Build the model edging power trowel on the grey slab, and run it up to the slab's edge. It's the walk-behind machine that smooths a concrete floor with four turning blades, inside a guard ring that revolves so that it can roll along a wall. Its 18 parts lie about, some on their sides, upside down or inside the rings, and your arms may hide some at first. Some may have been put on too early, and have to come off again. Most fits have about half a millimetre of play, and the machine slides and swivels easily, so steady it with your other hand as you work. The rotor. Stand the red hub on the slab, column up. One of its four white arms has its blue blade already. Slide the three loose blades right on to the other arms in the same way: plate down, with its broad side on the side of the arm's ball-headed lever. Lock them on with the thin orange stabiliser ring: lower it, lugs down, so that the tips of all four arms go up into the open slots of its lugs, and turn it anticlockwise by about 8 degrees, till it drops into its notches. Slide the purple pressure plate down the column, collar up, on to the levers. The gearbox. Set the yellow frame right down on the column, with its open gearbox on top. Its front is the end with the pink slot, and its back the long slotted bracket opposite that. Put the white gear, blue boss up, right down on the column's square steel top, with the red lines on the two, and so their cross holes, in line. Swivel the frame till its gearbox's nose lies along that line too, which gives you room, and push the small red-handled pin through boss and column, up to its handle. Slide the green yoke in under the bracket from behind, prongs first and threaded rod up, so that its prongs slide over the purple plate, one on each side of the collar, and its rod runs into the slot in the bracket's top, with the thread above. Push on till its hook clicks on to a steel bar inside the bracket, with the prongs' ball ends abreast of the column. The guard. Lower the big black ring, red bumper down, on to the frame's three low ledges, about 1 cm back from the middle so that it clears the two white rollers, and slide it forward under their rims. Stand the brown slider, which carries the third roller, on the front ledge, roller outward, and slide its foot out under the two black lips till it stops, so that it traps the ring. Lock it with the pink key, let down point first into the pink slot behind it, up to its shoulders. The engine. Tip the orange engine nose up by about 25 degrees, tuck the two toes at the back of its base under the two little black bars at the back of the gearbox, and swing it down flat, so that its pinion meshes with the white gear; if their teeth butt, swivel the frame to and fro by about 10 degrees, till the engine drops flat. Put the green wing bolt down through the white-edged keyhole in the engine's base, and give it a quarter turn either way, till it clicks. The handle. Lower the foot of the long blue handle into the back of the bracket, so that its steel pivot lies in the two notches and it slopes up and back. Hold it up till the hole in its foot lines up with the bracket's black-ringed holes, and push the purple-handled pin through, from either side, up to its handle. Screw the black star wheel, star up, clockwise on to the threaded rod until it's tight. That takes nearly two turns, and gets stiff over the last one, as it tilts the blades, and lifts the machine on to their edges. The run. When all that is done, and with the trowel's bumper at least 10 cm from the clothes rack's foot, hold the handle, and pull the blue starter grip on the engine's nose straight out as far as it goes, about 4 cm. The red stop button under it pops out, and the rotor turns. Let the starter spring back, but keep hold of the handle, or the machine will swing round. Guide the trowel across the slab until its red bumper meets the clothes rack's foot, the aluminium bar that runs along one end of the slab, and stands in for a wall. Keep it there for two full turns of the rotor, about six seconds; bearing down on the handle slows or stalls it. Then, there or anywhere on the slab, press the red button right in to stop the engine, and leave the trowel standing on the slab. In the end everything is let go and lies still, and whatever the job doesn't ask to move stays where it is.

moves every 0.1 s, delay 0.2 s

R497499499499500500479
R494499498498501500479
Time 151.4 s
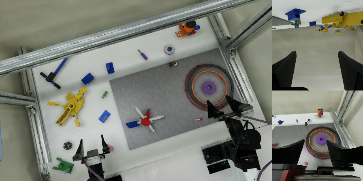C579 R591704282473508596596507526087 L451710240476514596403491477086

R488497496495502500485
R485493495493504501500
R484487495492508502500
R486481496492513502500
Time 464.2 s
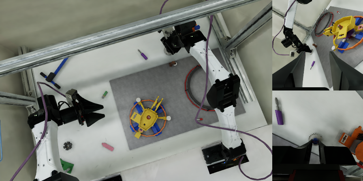C579 R543734354463587532566501575022 L467687267588532536496579439050

R499499502
R499499502
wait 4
R500496501
R500491501
R498485499
R497484494
R490485483497499499490
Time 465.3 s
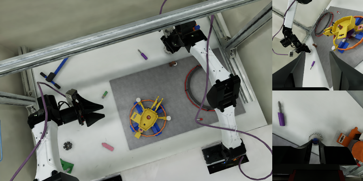C579 R543731356462586534566500575022 L467687267588532536496579439050

R484485474496499498490
R476481466496499498490
R471472462497499499490
R473465460
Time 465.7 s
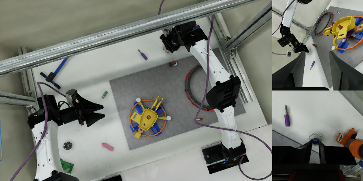C579 R540728354461586533565500576022 L467687267588532536496579439050

R484466471
R488468472500502499490
R488472470
R487476463498502497490
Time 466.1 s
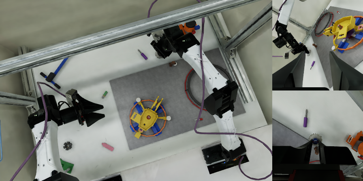C579 R529721344459586531562501579022 L467687267588532536496579439050

R491480468498502497490
R487477465499500498490
R488476463
R489476458
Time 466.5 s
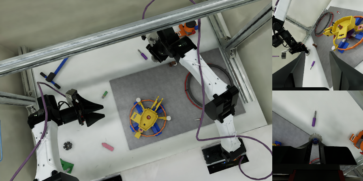C579 R523716336460587530561501579022 L467687267588532536496579439050

R494478468
R492477466500501499490
R493479464
R493482457
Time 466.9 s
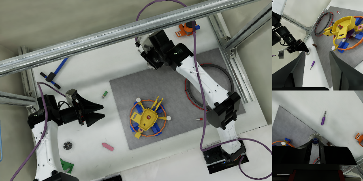C579 R517711326459587529559501580022 L467687267588532536496579439050

R497484466
R495483463501501500490
R496484462
R497486457
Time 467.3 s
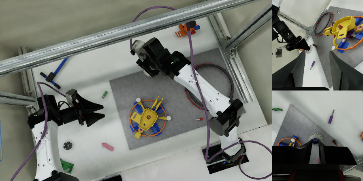C579 R513707316459587527558502581022 L467687267588532536496579439050

R497484470502502500490
R495485467503501501490
R498488465503501501490
R501491458
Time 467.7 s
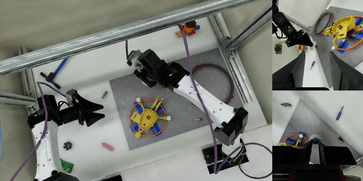C579 R510704304460588526556502583022 L467687267588532536496579439050

R501489468503502501490
R499489468503502503490
R502493467503502503490
R505497460502503501490
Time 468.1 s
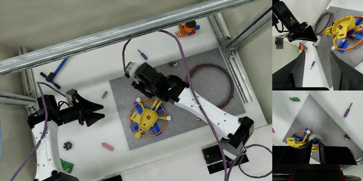C579 R509702291459588525554502584022 L467687267588532536496579439050

R505496470503503501490
R503496468503502502490
R506500468503502503490
R510504466503502502490
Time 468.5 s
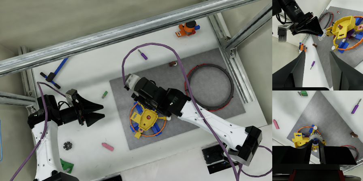C579 R508701280458588524553502585022 L467687267588532536496579439050

R509502473503503502490
R505500477503502503490
R505501484503503503490
R508504485503503502490
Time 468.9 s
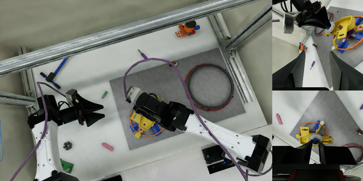C579 R510703269457587524551502586022 L467687267588532536496579439050

R508504487503503501490
R506502491503503501490
R505503496503503501490
R505506499502503501490
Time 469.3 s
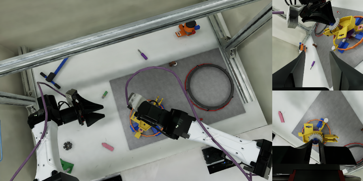C579 R511704263456587524551502586022 L467687267588532536496579439050

R506508499502503501490
R505508500502503501490
R504508500502503501490
R504506501503502501490
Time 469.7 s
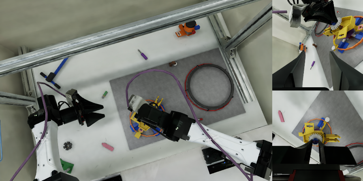C579 R511706262456587524552502586022 L467687267588532536496579439050

R504505501503502501490
R505503501503502500490
R504501501503502500490
R505500501503502500490
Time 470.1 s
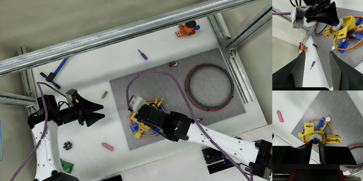C579 R511708262456586524552503585022 L467687267588532536496579439050

R505500501502502500490
R505500502502502501490
R505500501
R503500501
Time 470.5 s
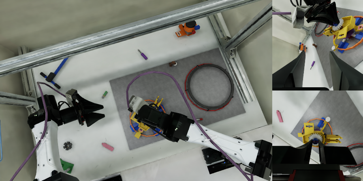C579 R511708262456586525552502585022 L467687267588532536496579439050

hold
hold
hold
hold
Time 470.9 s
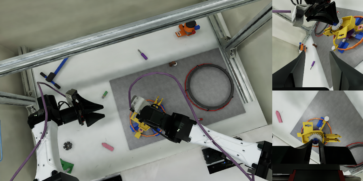C579 R512707262455585527553501585022 L467687267588532536496579439050

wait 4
R501502500
R502503501500501499490
R502504502
R502504503
R501503503
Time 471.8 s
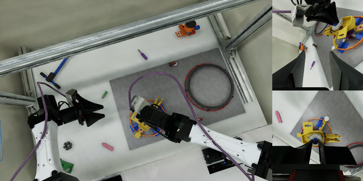C579 R512708262456585527554501584022 L467687267588532536496579439050

R500501503
R500500503
R500500503
R500500503
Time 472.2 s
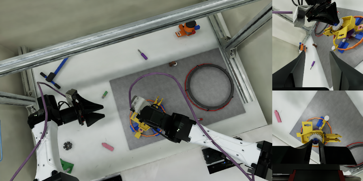C579 R513708262456586527554501584022 L467687267588532536496579439050

R500500503
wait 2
R500502501500501499490
R500503501
R500505501499501498490
R500507501
R500508501
R500509501498500497490
R500509501498500497490
R500509501498500497490
R500507501
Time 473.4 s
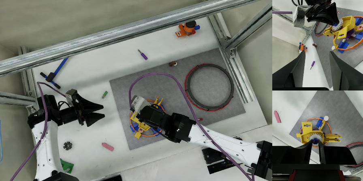C579 R513709262456586528554500584022 L467687267588532536496579439050

R500505501
R500504501
hold
hold
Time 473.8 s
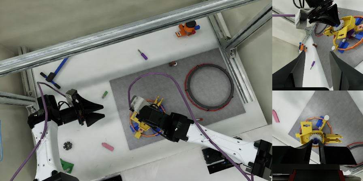C579 R513711262458587527554500584022 L467687267588532536496579439050

R500498501
R500498500
hold
hold
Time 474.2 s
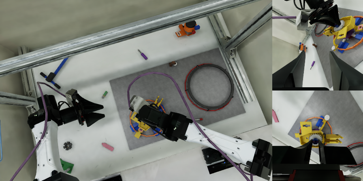C579 R513711263458587526554501584022 L467687267588532536496579439050

hold
R500501500
R500503500
R500506500
R499509500
R500509500
R499511500
R499512500
R499512500
R499511500
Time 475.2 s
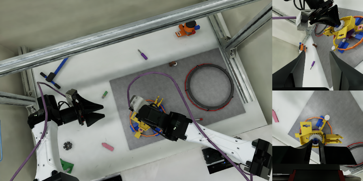C579 R513711263459587526554501584022 L467687267588532536496579439050

R499510500
R500509500
R499509500
R499509500
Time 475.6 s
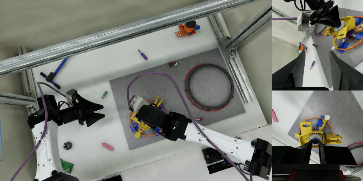C579 R513712263459587526554501584022 L467687267588532536496579439050

R499507500
R499504500
hold
hold
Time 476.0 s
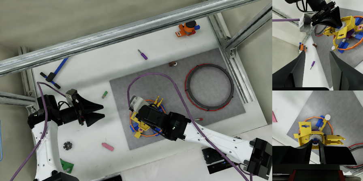C579 R513714263459587526554501584022 L467687267588532536496579439050

hold
hold
R500500500500500501520 L505503500497500504519
R500500500500500501520 L509506500494501507519
R500499500500500501519 L516511499490502513514
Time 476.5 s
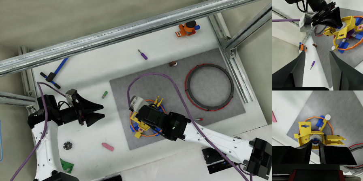C579 R513714263459587526554501584022 L467687267588532536496579439052

R503498499 L521514497488503518500
R507493496 L525515496487503522500
R510488494 L524515496486503524500
R513477492 L521517497485502525500
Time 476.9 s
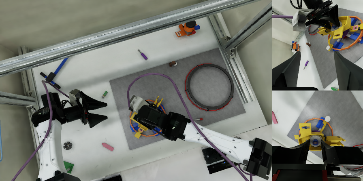C579 R512714263457586527554501584041 L471690268585543530488572432069

R516467490 L519518499484501525500
R515461491499500498500 L517517500485501526500
R511458493 L517516499484501526500
R517467495500497499492 L517517498483500526500
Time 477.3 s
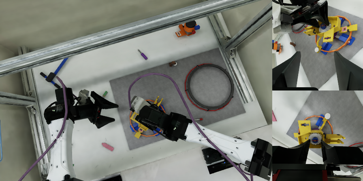C579 R514713262459588526554501584041 L479695266576563518471558424069

R528480495499494496492 L516520497482500526500
R542490494498490492494 L514522497482499524500
R551498494497486489500 L511522497482499522500
R553503492497484488500 L507519496484499520500
